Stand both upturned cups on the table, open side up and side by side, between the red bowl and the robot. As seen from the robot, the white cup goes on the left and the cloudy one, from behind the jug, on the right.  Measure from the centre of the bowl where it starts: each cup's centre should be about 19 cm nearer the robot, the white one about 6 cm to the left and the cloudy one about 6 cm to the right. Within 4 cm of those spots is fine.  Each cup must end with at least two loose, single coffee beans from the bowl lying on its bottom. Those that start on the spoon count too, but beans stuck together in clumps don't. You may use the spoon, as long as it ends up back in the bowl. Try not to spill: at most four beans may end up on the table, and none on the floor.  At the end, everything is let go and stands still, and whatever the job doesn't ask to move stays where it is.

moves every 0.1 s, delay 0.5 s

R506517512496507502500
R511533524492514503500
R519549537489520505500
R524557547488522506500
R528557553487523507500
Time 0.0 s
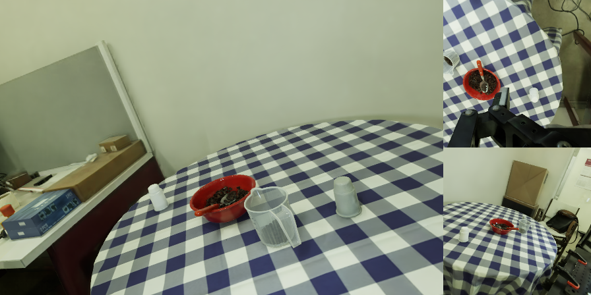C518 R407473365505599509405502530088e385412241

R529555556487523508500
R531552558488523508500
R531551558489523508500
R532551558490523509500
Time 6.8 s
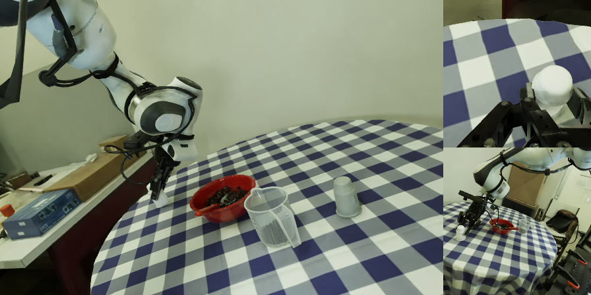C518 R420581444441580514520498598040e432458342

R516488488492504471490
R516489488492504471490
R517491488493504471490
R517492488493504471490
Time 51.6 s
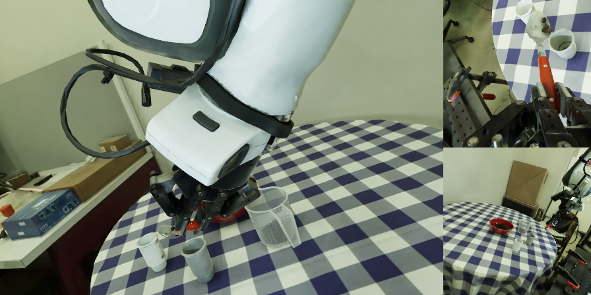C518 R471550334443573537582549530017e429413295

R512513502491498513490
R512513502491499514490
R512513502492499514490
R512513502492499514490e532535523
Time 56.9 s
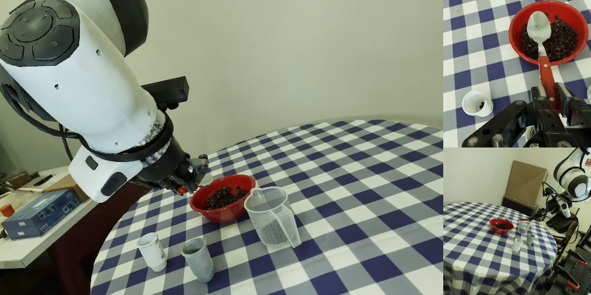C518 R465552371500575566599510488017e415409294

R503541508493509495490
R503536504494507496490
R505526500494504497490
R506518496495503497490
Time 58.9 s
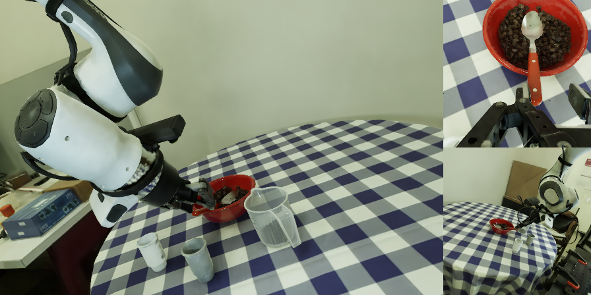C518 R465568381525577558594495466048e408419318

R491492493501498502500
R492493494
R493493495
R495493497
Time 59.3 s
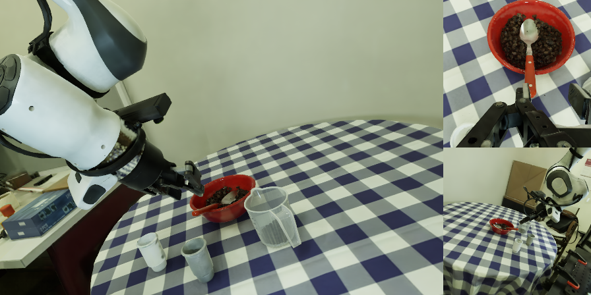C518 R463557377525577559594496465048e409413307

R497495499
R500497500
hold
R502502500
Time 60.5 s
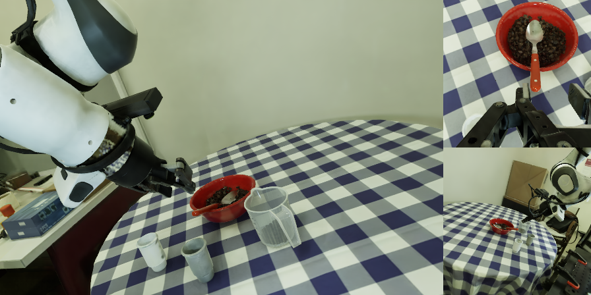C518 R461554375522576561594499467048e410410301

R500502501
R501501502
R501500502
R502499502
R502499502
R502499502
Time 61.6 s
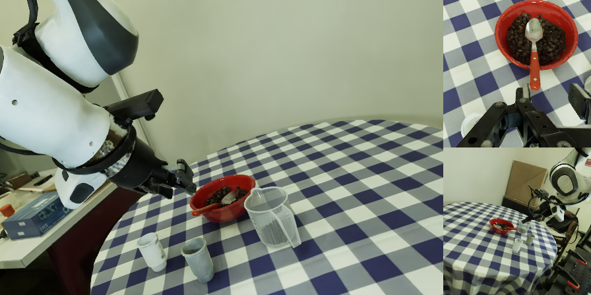C518 R461555375522577560594498467048e410411301

hold
hold
hold
hold
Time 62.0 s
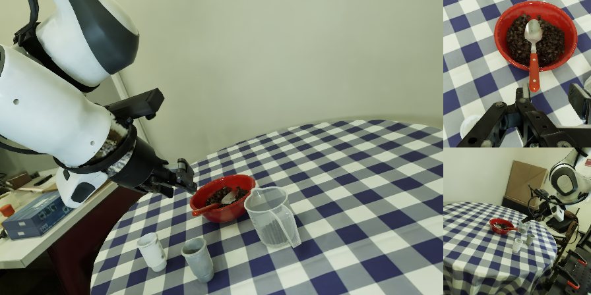C518 R461555375523577560594498467048e410411302

hold
hold
hold
hold
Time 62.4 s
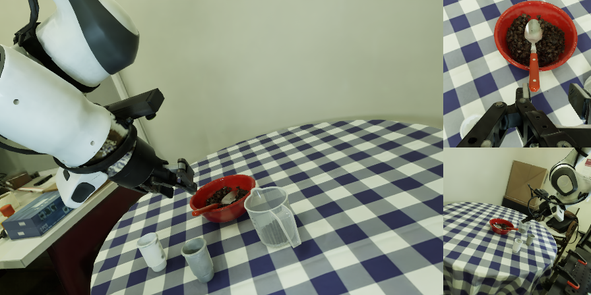C518 R461555375523577560594498467048e410411302

hold
hold
hold
hold
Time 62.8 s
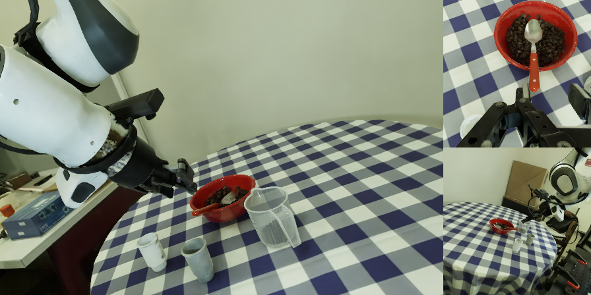C518 R461555375523577560594498467048e410411302

done
